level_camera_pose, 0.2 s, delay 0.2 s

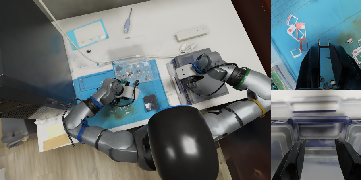R 252 630 201, -8 100 -4, -26 2 97, 42. L -31 683 115, 39 91 -12, -27 -1 -96, 13. Camera 709, 0 98 21, 100 0 0
R563658300492600496474502597042 L492671279539591488473499404013

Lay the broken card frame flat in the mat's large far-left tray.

R563658300492600496474502597041 L492670279540591488473499404002
